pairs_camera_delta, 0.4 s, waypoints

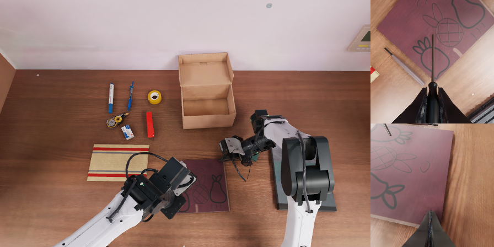R 133 130 943, -75 46 47, -24 -86 46, 0. L -36 221 787, 21 29 93, 72 60 -35, 13. Camera 921, -2 -46 -89

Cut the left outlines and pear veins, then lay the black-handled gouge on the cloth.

R: position x=+2 y=-16 z=-12 rotation rx=+3.4 ry=+0.4 rz=-0.2 | L: position x=+60 y=+23 z=-2 rotation rx=+5.5 ry=+8.7 rz=+8.3 grip=-13
